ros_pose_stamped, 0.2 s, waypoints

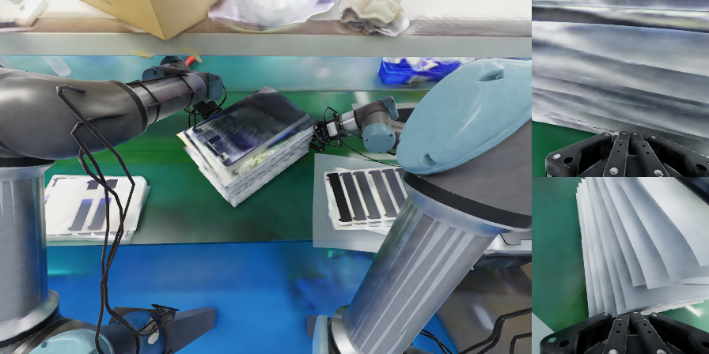R 650 -114 27, 5 78 -62, 77 37 51, 0. L 662 158 28, -41 -61 -68, -82 57 -1, 0. Camera 130 -8 654, 49 2 -87, 6 -100 1
right_pose: {position: {x: 0.6498, y: -0.1144, z: 0.0273}, orientation: {x: -0.396, y: -0.810, z: -0.400, w: 0.167}}
right_gripper: {position: 0.0000}
left_pose: {position: {x: 0.6624, y: 0.1579, z: 0.0276}, orientation: {x: 0.423, y: -0.813, z: 0.190, w: 0.351}}
left_gripper: {position: 0.0000}

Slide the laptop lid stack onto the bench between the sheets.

right_pose: {position: {x: 0.6147, y: -0.1154, z: 0.0306}, orientation: {x: -0.400, y: -0.808, z: -0.399, w: 0.168}}
left_pose: {position: {x: 0.6457, y: 0.1538, z: 0.0290}, orientation: {x: 0.415, y: -0.817, z: 0.187, w: 0.353}}
